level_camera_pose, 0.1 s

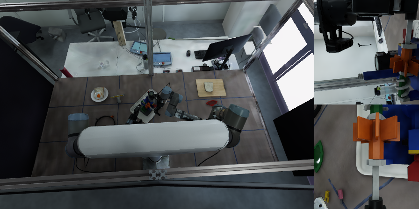R -11 1481 603, -32 89 -32, 56 45 70, 19. L -172 1396 625, 38 12 92, -10 99 -9, 38. Camera 1651, 0 91 42, 100 0 0
R497870401468589468556545570019 L457849406538512592490599491038

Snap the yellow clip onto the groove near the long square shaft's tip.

R496870402467589469555545570000
